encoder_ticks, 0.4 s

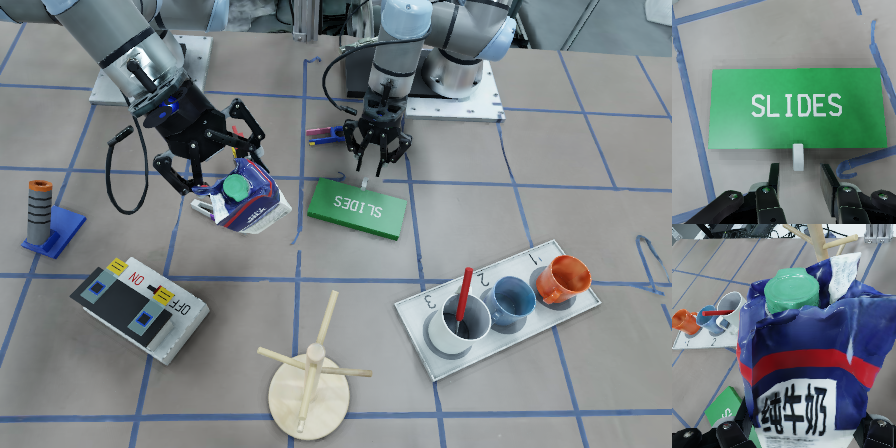R joints 91 -91 121 -147 -56 -15, 522 -84 258, 35 56 -75, 47 -80 -37, 76. L joints -107 -88 -147 -18 90 0, 328 136 66, 26 -8 -96, -29 -96 0, 37. Camera 881 -1 772, -51 8 -86, 2 100 8
3081,1017,3419,376,1411,1883,76,835,1046,379,1842,3076,2051,37

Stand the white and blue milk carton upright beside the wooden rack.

3108,1073,3406,304,1425,1846,35,835,1046,379,1842,3076,2051,36
